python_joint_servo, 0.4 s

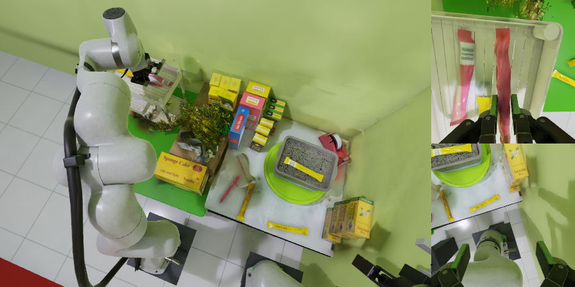R joints -14 -75 -10 -138 -9 79 -4, 149 -369 506, 25 -7 -97, -26 -96 0, 91. L joints 18 18 9 -94 -3 111 117, 584 527 282, 0 0 -100, -100 -3 0, 21. Camera 107 26 1134, 33 12 -93, 34 -94 0
right.servo_j([-0.247, -1.305, -0.169, -2.406, -0.150, 1.374, -0.063])
right.gripper.move(0.091)
left.servo_j([0.312, 0.307, 0.153, -1.647, -0.052, 1.946, 2.049])
left.gripper.move(0.021)

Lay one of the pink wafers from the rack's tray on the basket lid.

left.servo_j([0.297, 0.267, 0.146, -1.626, -0.043, 1.887, 2.018])
